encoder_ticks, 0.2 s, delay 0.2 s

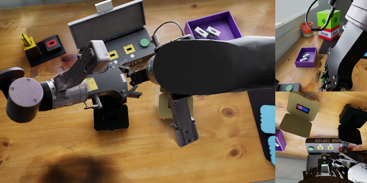R joints 113 29 -111 -112 -19 -20 60, 406 -24 191, 38 13 -91, -34 94 0, 15. L joints -77 59 100 -114 -67 8 -10, 404 2 172, 33 -84 -43, -94 -34 -5, 12. Camera 125 14 812, 36 -2 -93, -5 -100 0
3329,2373,783,770,1835,1815,2735,15,1177,2721,3188,747,1288,2139,1933,12

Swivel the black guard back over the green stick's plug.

3282,2515,793,767,1780,1753,2557,0,1210,2724,3194,768,1309,2057,1924,6
